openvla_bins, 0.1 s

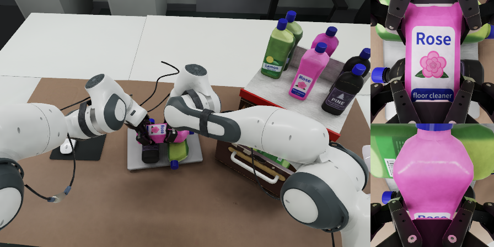R -79 42 1018, -33 60 73, 11 79 -60, 73. L -132 50 1022, 41 52 75, 10 79 -60, 69. Camera 924, -1 -60 -80

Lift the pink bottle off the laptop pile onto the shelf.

128 123 121 128 128 128 148 127 123 120 128 128 128 148
